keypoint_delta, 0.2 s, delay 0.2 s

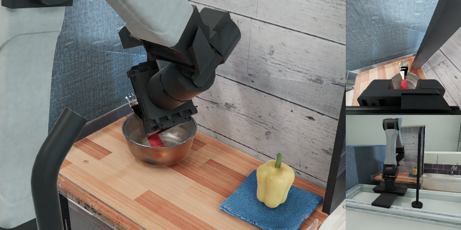R -32 452 704, -39 64 66, 87 1 50, 16. Camera 487, 0 51 86, 100 0 0

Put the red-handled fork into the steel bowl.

R499501500482502487520503509
